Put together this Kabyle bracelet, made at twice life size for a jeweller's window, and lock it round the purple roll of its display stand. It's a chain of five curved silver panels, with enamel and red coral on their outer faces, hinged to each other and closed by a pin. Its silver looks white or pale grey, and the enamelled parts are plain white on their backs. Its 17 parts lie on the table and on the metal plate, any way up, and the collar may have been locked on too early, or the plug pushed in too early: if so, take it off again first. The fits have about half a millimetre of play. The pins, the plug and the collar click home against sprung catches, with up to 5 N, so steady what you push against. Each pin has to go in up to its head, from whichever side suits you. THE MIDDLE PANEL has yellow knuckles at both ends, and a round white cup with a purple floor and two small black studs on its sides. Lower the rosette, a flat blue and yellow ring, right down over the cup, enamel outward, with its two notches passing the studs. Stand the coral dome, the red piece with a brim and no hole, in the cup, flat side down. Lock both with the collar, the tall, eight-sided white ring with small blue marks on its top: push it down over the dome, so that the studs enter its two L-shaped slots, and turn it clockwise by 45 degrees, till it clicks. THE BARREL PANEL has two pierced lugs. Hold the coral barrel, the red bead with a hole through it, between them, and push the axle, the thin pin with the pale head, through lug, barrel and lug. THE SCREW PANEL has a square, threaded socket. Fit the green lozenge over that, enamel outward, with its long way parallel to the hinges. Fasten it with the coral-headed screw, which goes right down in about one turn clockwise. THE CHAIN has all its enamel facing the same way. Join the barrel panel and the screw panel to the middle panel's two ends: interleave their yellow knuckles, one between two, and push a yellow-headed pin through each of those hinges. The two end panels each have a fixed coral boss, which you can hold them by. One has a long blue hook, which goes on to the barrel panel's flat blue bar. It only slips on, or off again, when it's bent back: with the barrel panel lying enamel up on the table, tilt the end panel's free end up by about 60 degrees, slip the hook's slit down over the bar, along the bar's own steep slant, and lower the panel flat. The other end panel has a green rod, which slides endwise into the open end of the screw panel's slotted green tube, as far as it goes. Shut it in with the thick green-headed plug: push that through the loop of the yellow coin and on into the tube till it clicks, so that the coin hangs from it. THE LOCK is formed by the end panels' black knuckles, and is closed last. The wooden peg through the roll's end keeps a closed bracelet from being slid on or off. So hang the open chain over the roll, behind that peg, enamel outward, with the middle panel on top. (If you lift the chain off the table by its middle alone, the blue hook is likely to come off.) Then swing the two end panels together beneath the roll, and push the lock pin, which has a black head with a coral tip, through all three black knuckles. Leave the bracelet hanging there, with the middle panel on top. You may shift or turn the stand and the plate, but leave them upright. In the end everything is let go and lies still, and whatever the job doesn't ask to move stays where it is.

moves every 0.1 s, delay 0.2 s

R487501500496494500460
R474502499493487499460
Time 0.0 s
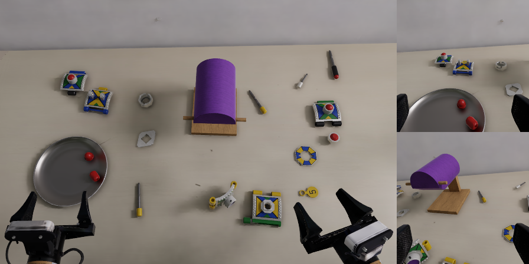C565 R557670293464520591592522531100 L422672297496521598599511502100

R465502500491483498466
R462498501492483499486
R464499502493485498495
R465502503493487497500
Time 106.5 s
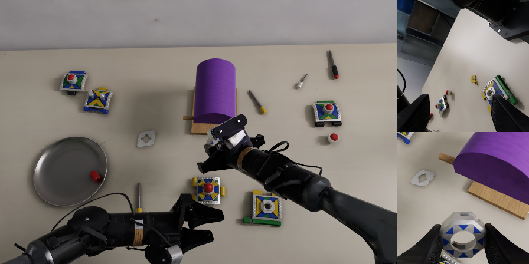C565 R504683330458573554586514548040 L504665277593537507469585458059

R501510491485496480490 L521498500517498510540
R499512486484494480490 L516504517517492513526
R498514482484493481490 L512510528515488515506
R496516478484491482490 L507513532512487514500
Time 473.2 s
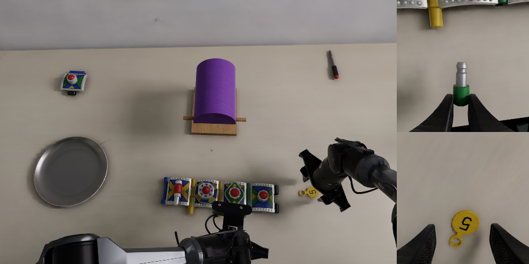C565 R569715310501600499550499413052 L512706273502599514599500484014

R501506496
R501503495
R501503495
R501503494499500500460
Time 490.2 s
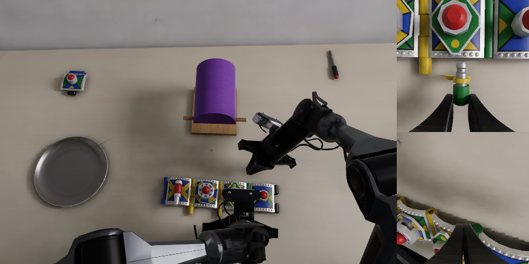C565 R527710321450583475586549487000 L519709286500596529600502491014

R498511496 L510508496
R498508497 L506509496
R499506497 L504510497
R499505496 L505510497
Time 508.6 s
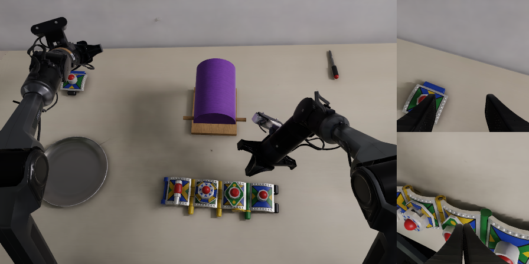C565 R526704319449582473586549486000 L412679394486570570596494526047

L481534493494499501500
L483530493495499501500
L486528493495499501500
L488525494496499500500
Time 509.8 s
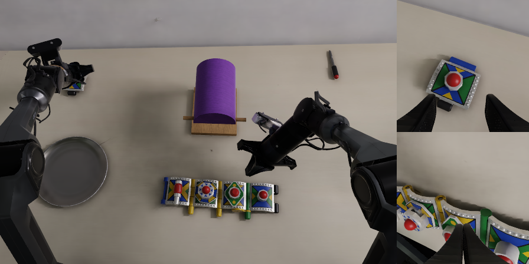C565 R526704319449582473586549486000 L402695389482578560596499529047

L496512499
L497510499
L498510499
L497509499
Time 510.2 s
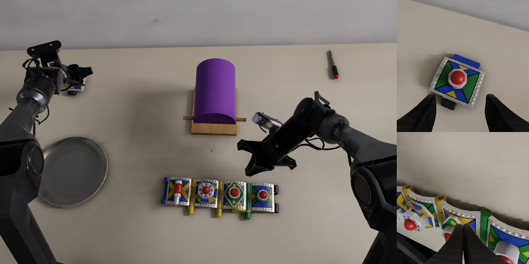C565 R526704319449582473586549486000 L401696388482578559596500528047

L498508499
L498506499
L500503500
hold
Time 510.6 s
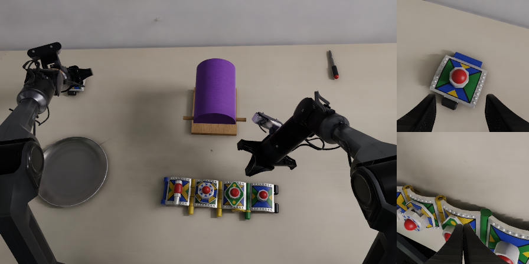C565 R526704319449582473586549486000 L401698388482579559596500529047

hold
hold
L497510509
L493521518
L492526523
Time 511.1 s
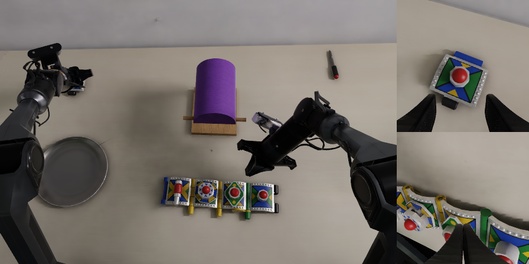C565 R526704319449582473586549486000 L401699388482579559596500528047

L491524524501499501500
L493515519
L495507516
L496500511
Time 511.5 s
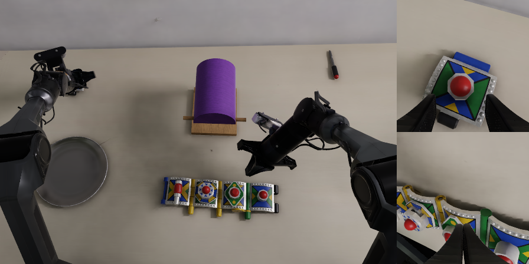C565 R526704319449582473586549486000 L399710394482580557596500529047

L497495508
L497493505
L498493504
L498494504502500501460
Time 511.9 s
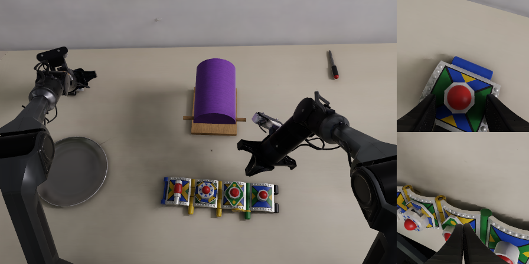C565 R526704319449582473586549486000 L398712396482580557596500529047

L498495503502500501460
L499496502501500500466
L499497501501500500474
L500497501501500500474
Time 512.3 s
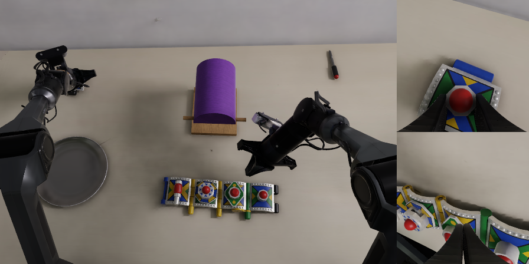C565 R526704319449582473586549486000 L398711396482579558596500530026

L500497501501500500474
L501486501
L501475501
L501466500
L501459500
L501468500
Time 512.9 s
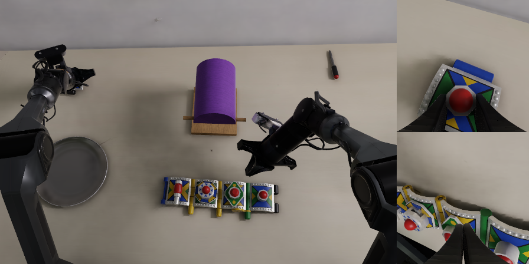C565 R526704319449582473586549486000 L398708397481579558596501530026

L501480499
L501491498
L501495498
L501495498
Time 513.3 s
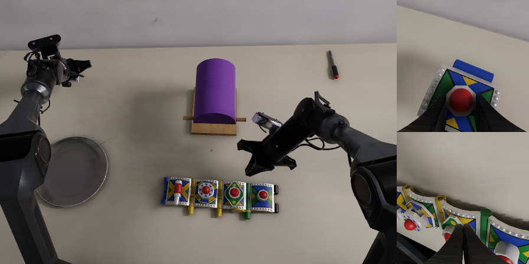C565 R526704319449582473586549486000 L398701397481579559596501529026

L501494498
L501494499
L500496499
L500498500
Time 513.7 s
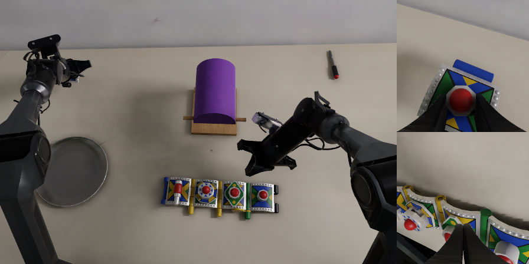C565 R526704319449582473586549486000 L398700397481579559596500530026

hold
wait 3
L515500496497504501490
L529501492495509503490
L540502488493512504490
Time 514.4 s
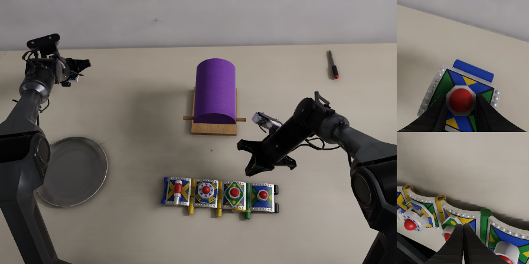C565 R526704319449582473586549486000 L398699397482579558596501529026

L535504490494510503490
L536506487493510503490
L536507483493510504490
L539507480492512505490
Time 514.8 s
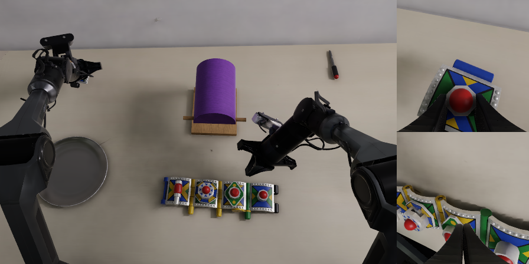C565 R526704319449582473586549486000 L409698394485581556598505518026

L531506485494510504490
L531505483493511505490
L532505480493512506490
L536506476492513507490
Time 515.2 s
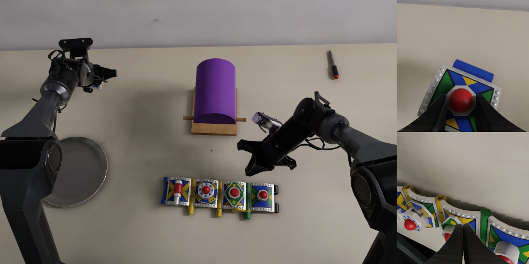C565 R526704319449582473586549486000 L419698389489584553599508507026

L540506473491515507490
L539506471491515508490
L536506471491514508490
L534506470491515508490
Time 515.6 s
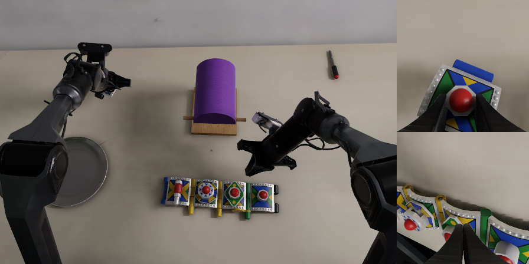C565 R526704319449582473586549486000 L431698382491587548599514492026

L533506468491515508490
L529506468492515508490
L528506466492515508490
L528506464492515509490
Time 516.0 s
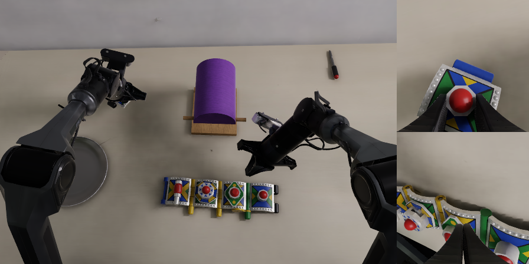C565 R526704319449582473586549486000 L443698373492590543595520475026

L525506467492514509490
L524506465492515509490
L523506462492516509490
L519506465493514509490
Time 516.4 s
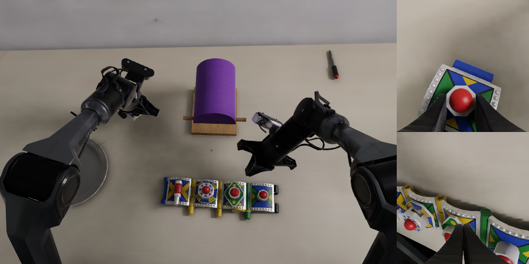C565 R526704319449582473586549486000 L452698363492592538588524460026

L518506463493515510490
L517505460492516510490
L513505464493514509490
L512505462493515510490
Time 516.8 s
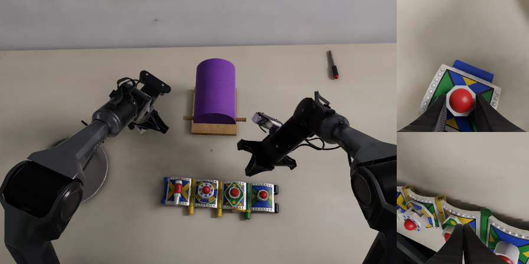C565 R526704319449582473586549486000 L459698352491594534579527445026

L511505460493516511490
L508505465494514510490
L507505462493515511490
L506504459493516512490
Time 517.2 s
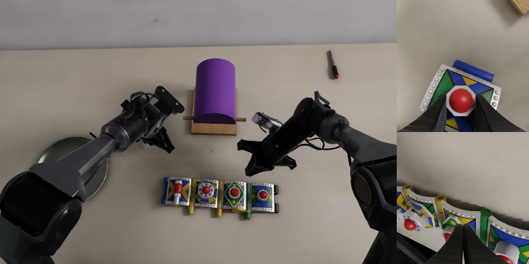C565 R526704319449582473586549486000 L464697341489595530566530431026

L503504465494513510490
L501504463494514511490
L499504460493516512490
L498504467494514511490
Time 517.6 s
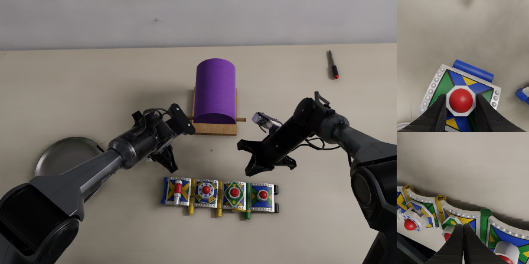C565 R526704319449582473586549486000 L467696331486595528552531421026

L496504464494515512490
L494504464495515512490
L493504469495513511490
L493504472496512512490
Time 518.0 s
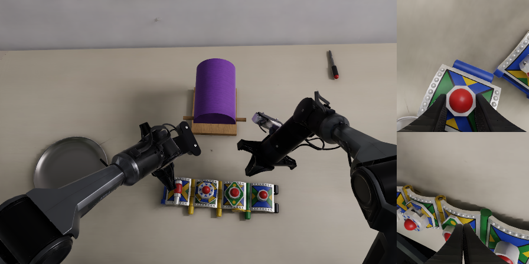C565 R526704319449582473586549486000 L468696320482595526536531412026

L493505475496511512490
L492506476496511513490
L492506480497509511490
L493508486498506511490
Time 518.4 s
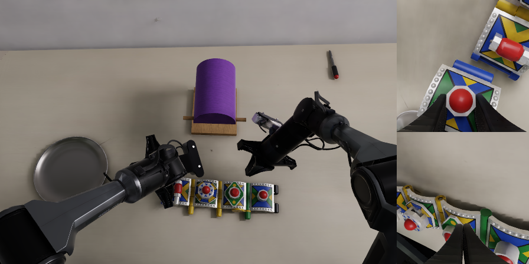C565 R526704319449582473586549486000 L469696313478594525522530407026

L495509491499503511490
L496510494499501512490
L497513496499500512490
L499512497499500511490
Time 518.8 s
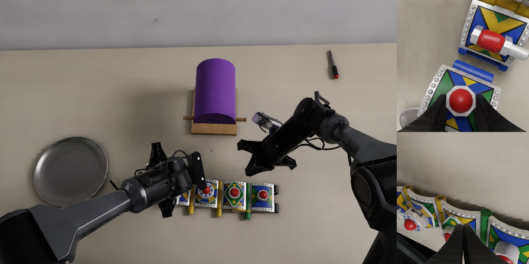C565 R526704319449582473586549486000 L469697310472592526515531406026

L499512498500500511490
L497509498500500509490
L495507499500500507490
L494505499499500506490
